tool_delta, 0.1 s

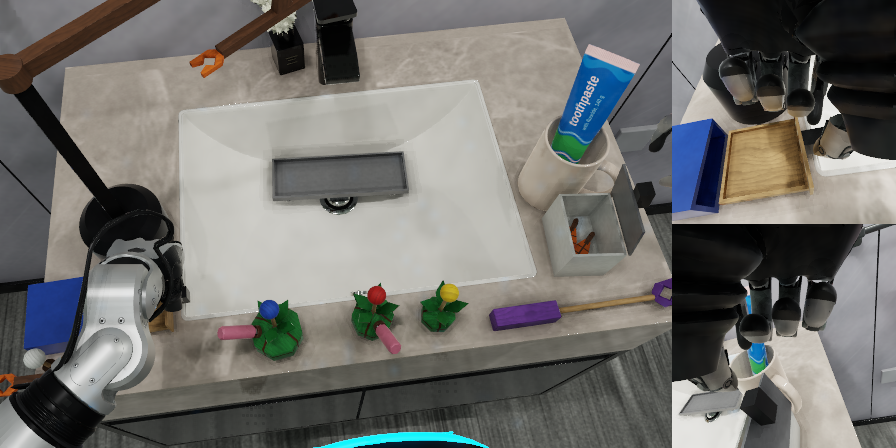R 328 488 305, -43 90 3, 5 5 -100, 32, tips -11 -75 149, -12 -121 147, 6 -80 107, 19 -83 99, 33 -86 91. L -185 624 218, 3 98 -20, -15 20 97, 23, tips -5 76 146, -8 113 144, 7 78 106, 19 80 98, 33 85 91. Camera 669, 0 90 44, 100 0 0

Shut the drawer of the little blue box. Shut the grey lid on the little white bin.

R521509507495501505504t500499500i500501500 L501505491497500499504t500500500i500499500r500500500l500500500
